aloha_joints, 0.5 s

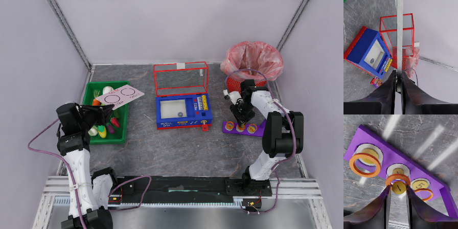R joints 1 99 67 -53 -3 -32, 296 -310 58, 9 6 -99, 54 -84 -1, 21. L joints 21 43 47 -33 30 -74, 263 279 268, 88 -22 -42, 40 -11 91, 6. Camera -159 7 949, 49 3 -87, 1 -100 -3
[0.362, 0.752, 0.824, -0.573, 0.520, -1.284, 0.07, 0.011, 1.733, 1.178, -0.918, -0.053, -0.556, 0.26]

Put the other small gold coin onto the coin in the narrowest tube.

[0.362, 0.752, 0.824, -0.573, 0.520, -1.284, 0.00, 0.012, 1.707, 1.170, -0.911, -0.063, -0.573, 0.17]
